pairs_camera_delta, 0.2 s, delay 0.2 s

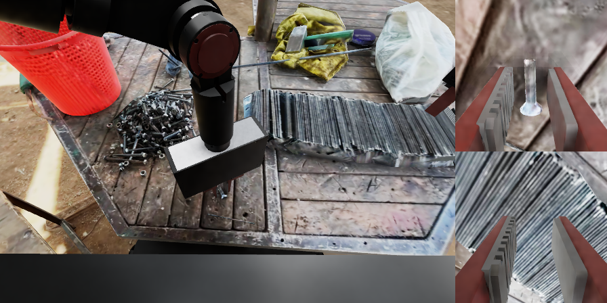R 381 -83 388, -1 54 84, -83 47 -31, 20. L -14 73 429, 0 55 84, 90 -36 24, 18. Base. Head 0 57. Camera 417, 1 -55 -84

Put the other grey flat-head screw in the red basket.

R: position x=+0 y=+0 z=+0 grip=-2 | L: position x=+0 y=+2 z=+3 grip=+1 | head pan=+0.0 tilt=-0.1
